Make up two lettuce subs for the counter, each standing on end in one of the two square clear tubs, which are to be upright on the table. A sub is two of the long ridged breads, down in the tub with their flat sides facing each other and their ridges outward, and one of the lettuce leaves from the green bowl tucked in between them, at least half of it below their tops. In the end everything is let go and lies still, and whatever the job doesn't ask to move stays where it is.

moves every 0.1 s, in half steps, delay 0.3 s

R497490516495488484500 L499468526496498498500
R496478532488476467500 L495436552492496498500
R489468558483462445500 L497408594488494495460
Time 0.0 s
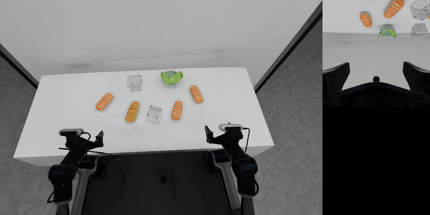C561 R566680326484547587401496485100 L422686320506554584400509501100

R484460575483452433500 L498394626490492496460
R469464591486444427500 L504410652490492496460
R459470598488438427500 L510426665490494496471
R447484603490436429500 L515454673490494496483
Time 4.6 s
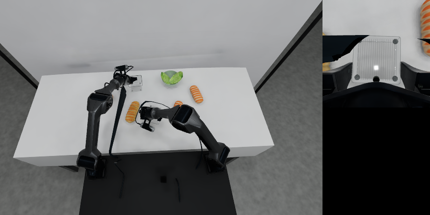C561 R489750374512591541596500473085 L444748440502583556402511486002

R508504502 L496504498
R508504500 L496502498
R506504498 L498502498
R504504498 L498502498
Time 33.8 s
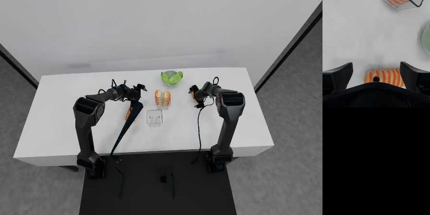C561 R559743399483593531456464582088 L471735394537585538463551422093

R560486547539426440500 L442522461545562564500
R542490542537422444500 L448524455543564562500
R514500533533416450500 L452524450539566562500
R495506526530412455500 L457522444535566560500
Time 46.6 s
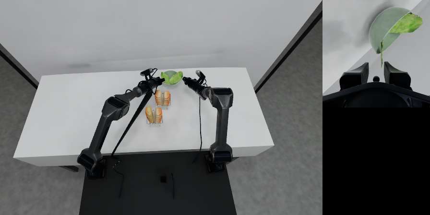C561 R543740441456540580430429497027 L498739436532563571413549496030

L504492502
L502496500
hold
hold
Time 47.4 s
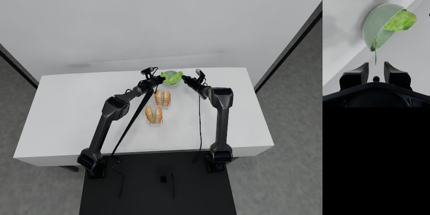C561 R542738443454537581431428493027 L500736438534559573414550499030

R473530525 L505544524
R477526519 L501540520
R483522513 L497530516496498504500
R487518511 L493524514
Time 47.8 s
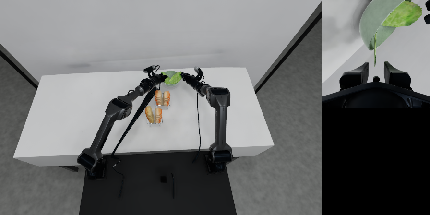C561 R539740449454536581431428493027 L504740443535558573414551500030

R492514506496500498474 L492520508496498504470
R492514502496500498474 L490516503496498504470
R494512498496500498487 L488516501496498502484
R494512496 L488516499
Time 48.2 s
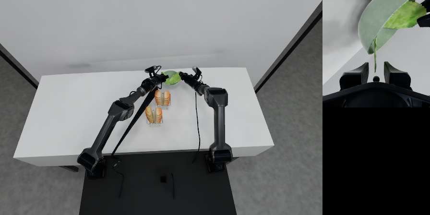C561 R538741452454536581432427493014 L505742445535558573414551501017

R494512496 L488522497494498504500
R494512496 L486522497494498504500
R492494496 L490504498494500504500
R492478496 L494488498496500504500
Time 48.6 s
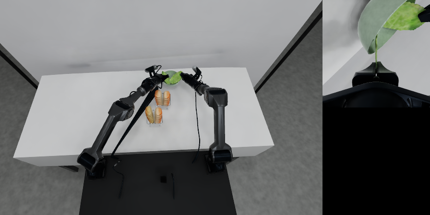C561 R538741452454536581431428494001 L505741446535558574414551501001

R490454496 L496464496
R492432496 L496442496
R496416496 L496422498
R500410496 L500404500
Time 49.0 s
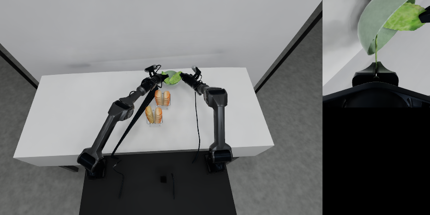C561 R537740452455538581431428495001 L504741446534560572414550499001

R502420494 L500404502
R504430492 L500410502
R506458492 L500434502
R506482494 L500456502
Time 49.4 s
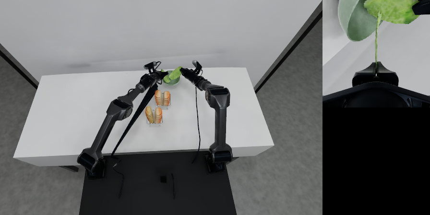C561 R536726452454536581431428494001 L503731445533562571413548498000

R504498494 L500472504
R504500494 L502478504
R504500496 L502480504
R504500496 L502478504
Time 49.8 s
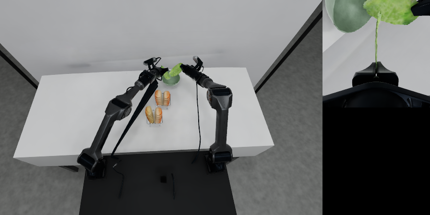C561 R536720452454537581431428493001 L503726445533561572413549499000

R502498496 L502480504
R502496498 L502484502
L502486502
L500492502
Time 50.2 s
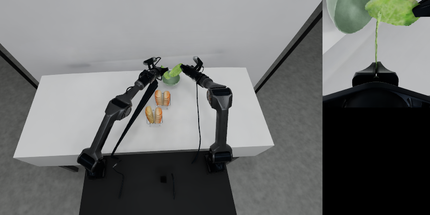C561 R536721451454537581431428494001 L503725445533561572413549499000

hold
hold
hold
hold
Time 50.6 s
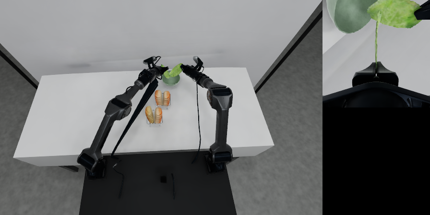C561 R536720451454537581431428494001 L503723445534560572413550499000

R504466496499510484500 L511488479498502506500
R508430494498522468500 L522476459495506512500
R517390475494532456500 L535456432493510520500
R516364457493538450500 L542444412493512528500
R528366429488540453500 L537436402494510532500
R536378412486540457500 L529430399496508532500
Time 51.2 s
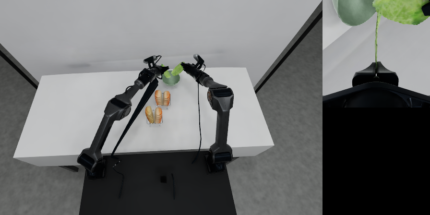C561 R539711451468544584421439502001 L505718442533562571411546501000

R541398394482538465500 L513432399496506532500
R544410384480538469500 L501434396496504534500
R544420374475534473500 L485450391494502538500
R545428366475530477500 L474464387494500542500
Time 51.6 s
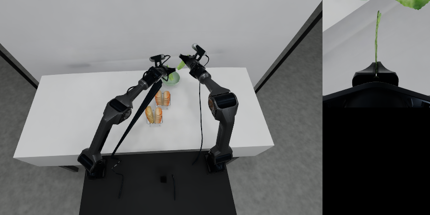C561 R545685436502553585411461526001 L512702424527568569405530507000

R541442368475526483500 L463488396492498542500
R536454376475522485500 L457506406492496542500
R529472397479518489500 L456518426492496536500
R522482417480512491500 L457522440492496532500
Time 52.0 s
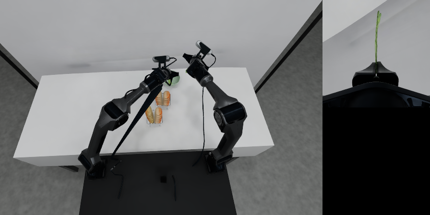C561 R551671418521559578413474543001 L510693409516572567401514509000

R510496450486506495500 L470518464495496522500
R503504476490502496500 L481514481497496512500
R496510492494498498500 L488512491498496508500
R494510498 L492512494498496506500
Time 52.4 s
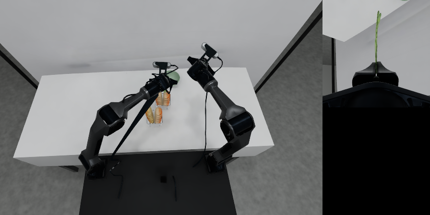C561 R556665403531565570417483553001 L505694399504576565400499508000

R494508500 L492510496498498506500
R494508500 L494510496
R494506500 L496510496
R496504500 L498508498
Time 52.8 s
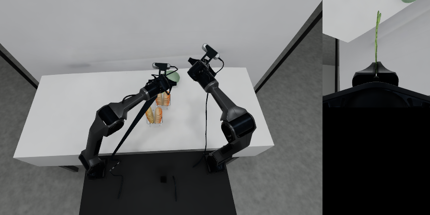C561 R556666402531565569417484553001 L504694398503576564400498507000

R498504500 L498508498
L498508498
L498508500
L500506500
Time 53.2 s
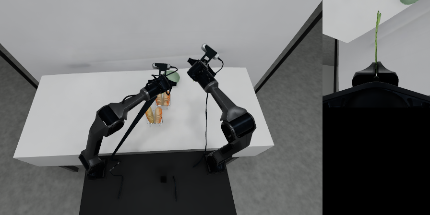C561 R555666402531566569416484552000 L504694398502577564400497507000

hold
hold
hold
hold
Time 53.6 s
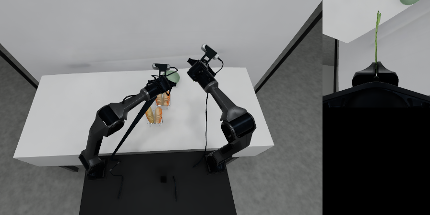C561 R556666402531566569416484552000 L503695398501577564400496507000

hold
L500518500500498500509
L500538498498496502500
L502550498
L504552500
L506556500
